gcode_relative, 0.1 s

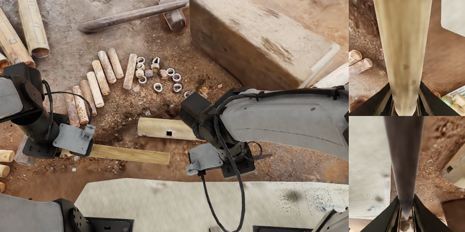R 182 -104 85, 3 -32 -95, 97 23 -5, 19. L 198 336 86, -3 13 -99, -100 7 4, 34. Camera 16 26 666, 43 4 -90, 5 -100 -2

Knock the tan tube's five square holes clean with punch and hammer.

T1 G91 G1 X3.6 Y6.3 Z7.7 A4.8 B0.4 C-0.5 S0.0
T2 G91 G1 X14.9 Y-2.7 Z21.2 A-1.8 B-5.3 C0.7 S0.0
